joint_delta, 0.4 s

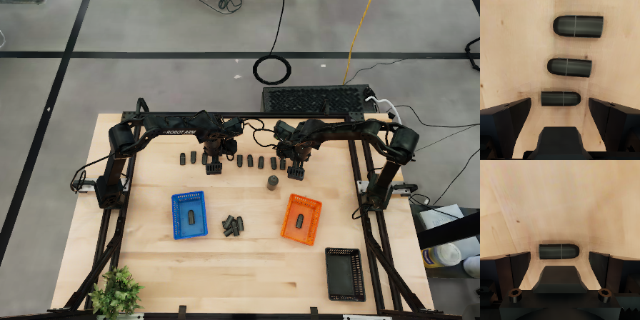R joints -29 103 58 -45 0 -15, 146 -202 25, 0 0 -100, -97 24 0, 69. L joints 28 122 85 -54 -1 23, 165 108 25, 0 1 -100, 100 5 0, 69. Camera -292 8 1031, 41 0 -91, 0 -100 0

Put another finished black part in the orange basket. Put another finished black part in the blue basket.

R500512491519500499501 L501509492516500502502
